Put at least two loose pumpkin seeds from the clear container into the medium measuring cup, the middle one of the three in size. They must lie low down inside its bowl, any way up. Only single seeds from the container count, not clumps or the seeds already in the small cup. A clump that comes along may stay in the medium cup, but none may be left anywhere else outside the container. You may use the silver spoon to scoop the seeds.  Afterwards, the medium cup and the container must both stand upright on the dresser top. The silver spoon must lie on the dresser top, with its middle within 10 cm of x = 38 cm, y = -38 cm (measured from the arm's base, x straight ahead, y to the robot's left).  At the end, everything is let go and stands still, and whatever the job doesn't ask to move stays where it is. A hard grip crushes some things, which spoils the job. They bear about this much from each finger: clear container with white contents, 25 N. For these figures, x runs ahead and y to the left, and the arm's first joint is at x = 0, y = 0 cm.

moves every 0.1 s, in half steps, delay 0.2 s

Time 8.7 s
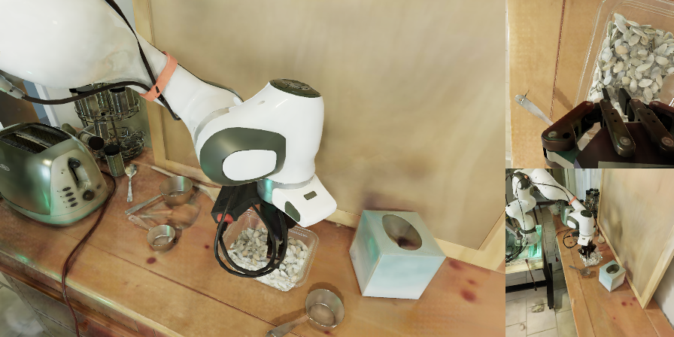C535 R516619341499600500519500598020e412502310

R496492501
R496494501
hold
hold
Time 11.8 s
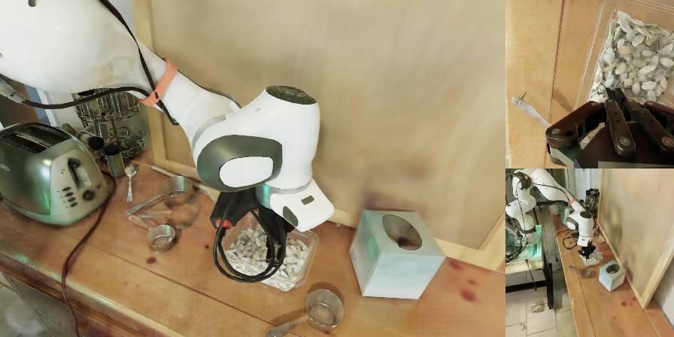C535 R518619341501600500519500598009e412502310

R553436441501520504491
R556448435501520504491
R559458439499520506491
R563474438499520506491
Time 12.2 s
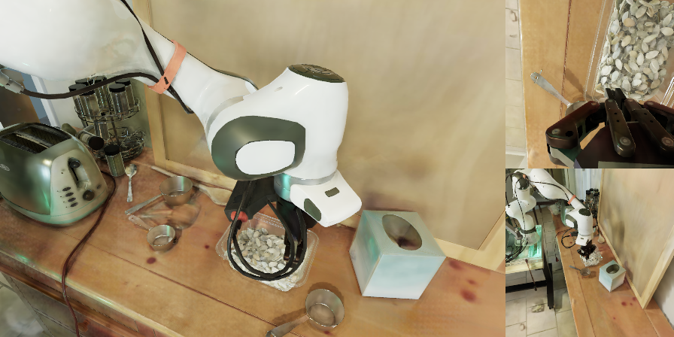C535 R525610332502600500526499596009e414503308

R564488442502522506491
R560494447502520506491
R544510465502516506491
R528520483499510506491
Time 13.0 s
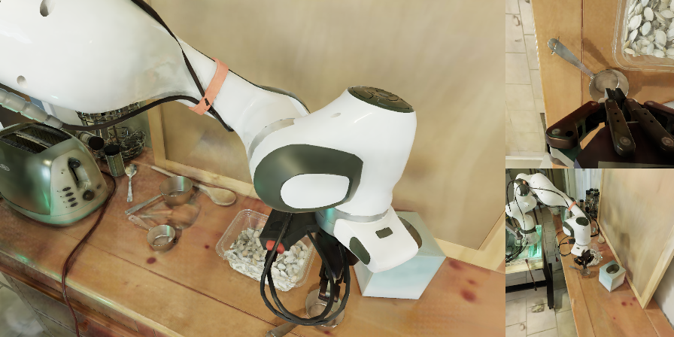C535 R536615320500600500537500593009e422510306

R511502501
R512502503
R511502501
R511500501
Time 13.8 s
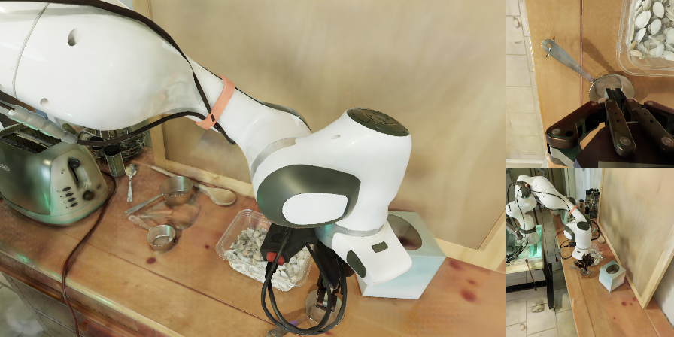C535 R536620320499600499537501593009e424512307

R510484500
R510484500
R508484501
R504488502
R500494503
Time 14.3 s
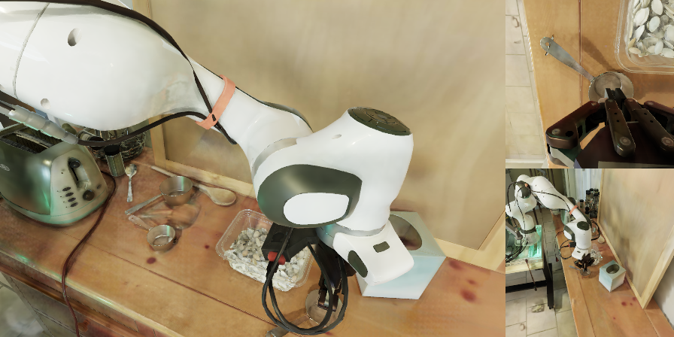C535 R537619320500600500538500592009e424512307

R495498504
R494500502
R493500501
R494500499
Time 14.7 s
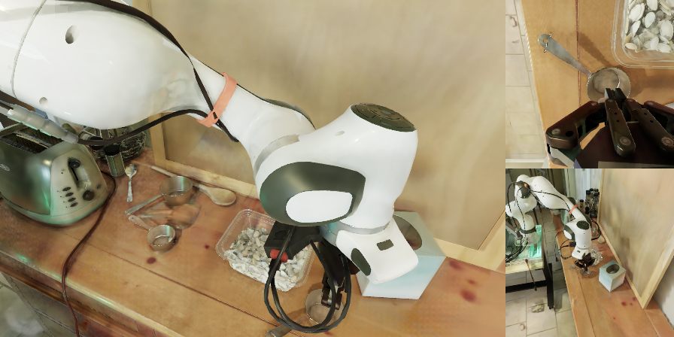C535 R538618320501600501539499592009e424512306

hold
hold
hold
hold
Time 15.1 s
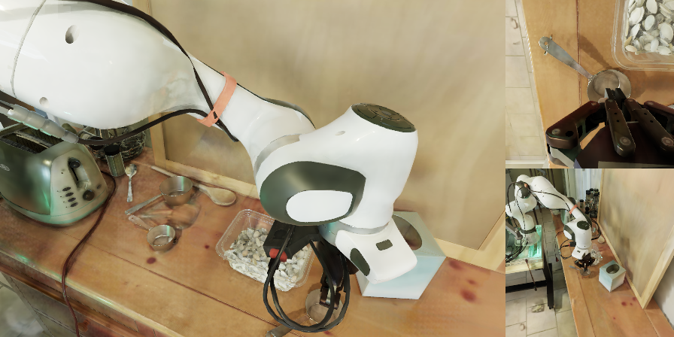C535 R537618320500600501539500592009e425513306

R502522496
R503546495
R503552495
R506550498
R511534501499500496514
R514518502501500494512
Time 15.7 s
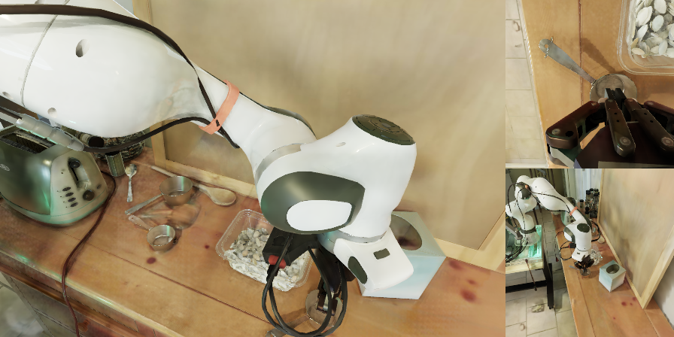C535 R536624319497600500540501592009e426514306

R514506502501500494511
R514502502501500494500
R514502502501500494500
R511504501501500494500
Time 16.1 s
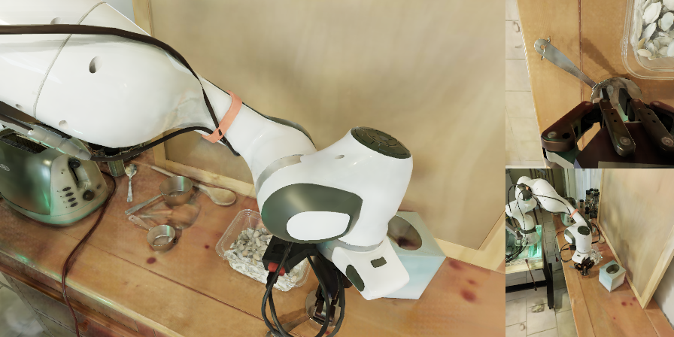C535 R536626319497600500539501592020e427515306

R510504503
R506506501
R503504500
hold
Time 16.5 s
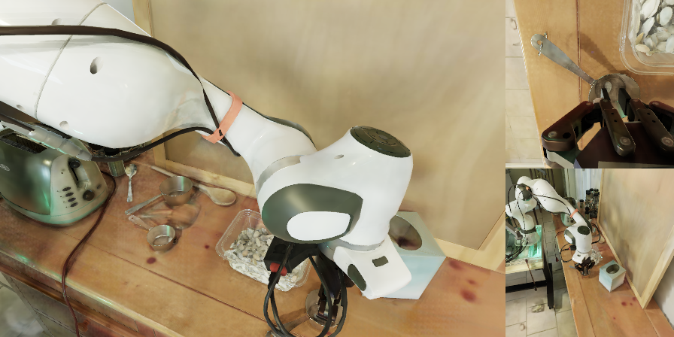C535 R538626320499600500539500592020e427515307

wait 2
R497458500
R497416500
R483382511500502500500
R462362522500504503500
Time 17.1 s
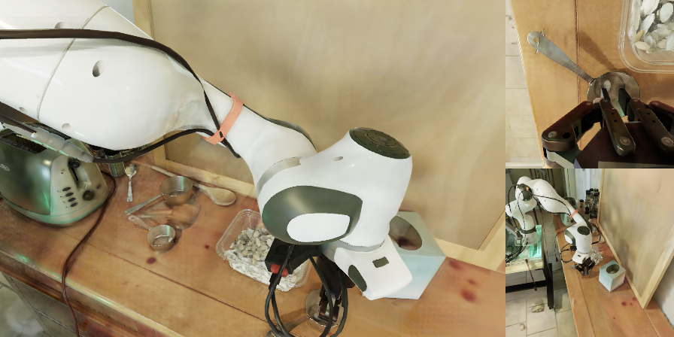C535 R539624320501600500539499592020e426514306

R435394541498508504500
R416434556497512505500
R406476556498512507500
R398502555496514508500
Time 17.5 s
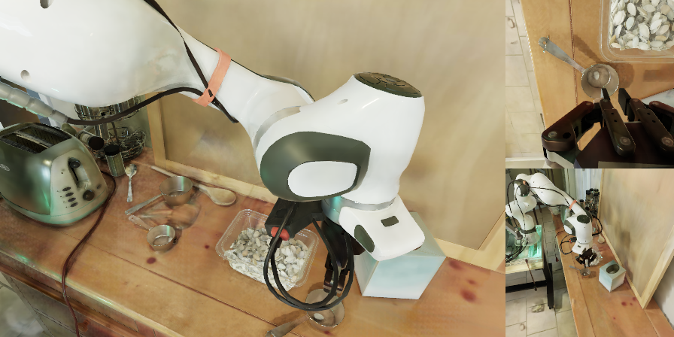C535 R537607325503600502543497590020e421509307

R400510551497514505500
R406508546496512501500
R407504547494512499500
R411502545494512499500
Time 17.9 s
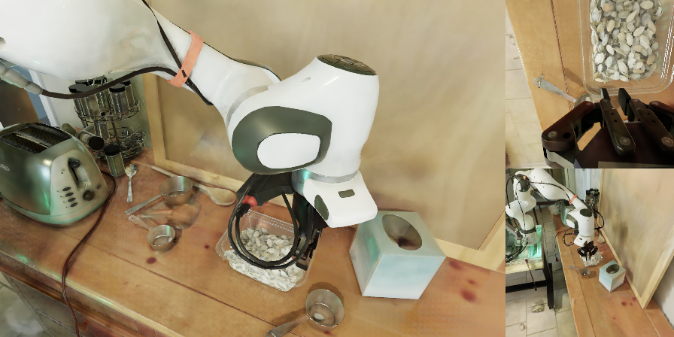C535 R526609336499600502549498587020e415504309

R416500538494512499500
R433498525494508499500
R445508508496506498500
R458516495496504498500
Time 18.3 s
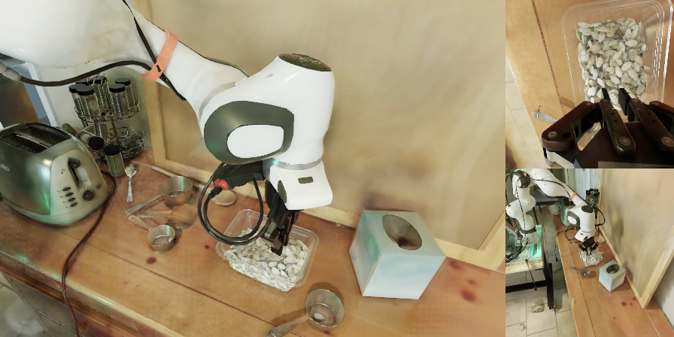C535 R516611345499600502555499584020e410501311

R464520490496502498500
R469520489
R472514494494502499500
R475512494
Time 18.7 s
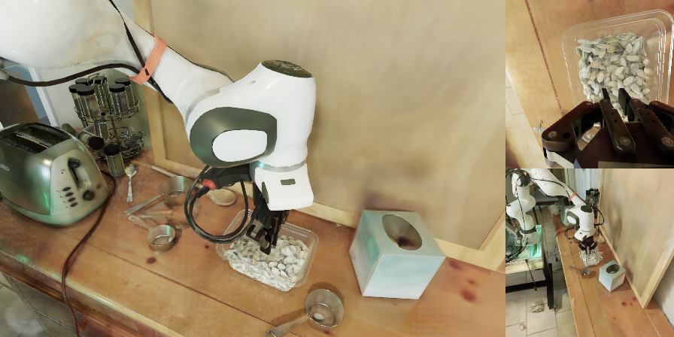C535 R512615345499600502557499582020e408500311

R476510496
R478510495
R479510493
R482506494
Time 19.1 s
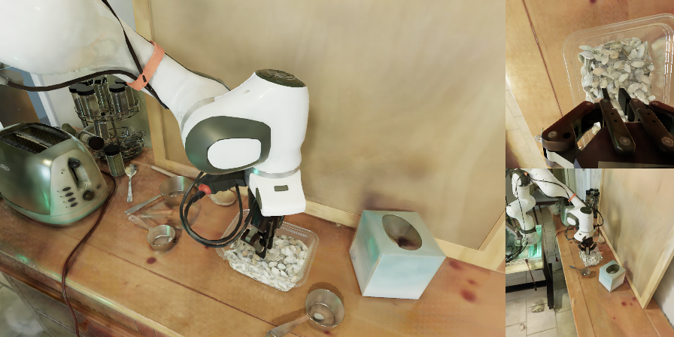C535 R510617346499600502558499582020e408500311

R485502494
R487498493
R489496493
R489494493
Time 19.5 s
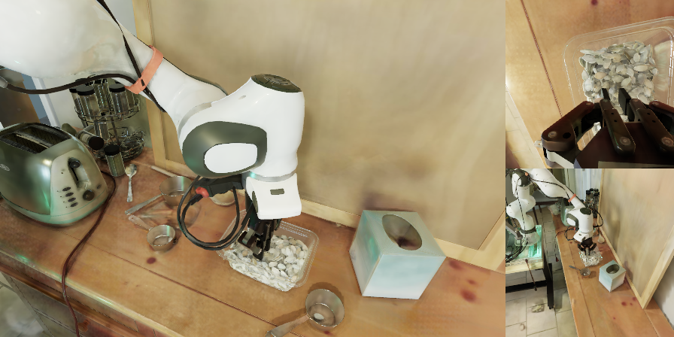C535 R509619346499600502558499582020e408499312

R491494495
R493494495
R496494495
R499498496
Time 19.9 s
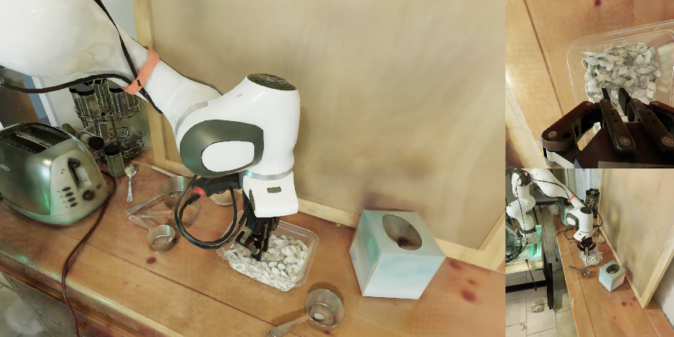C535 R508618345499600500557500582020e407499312

hold
hold
hold
hold
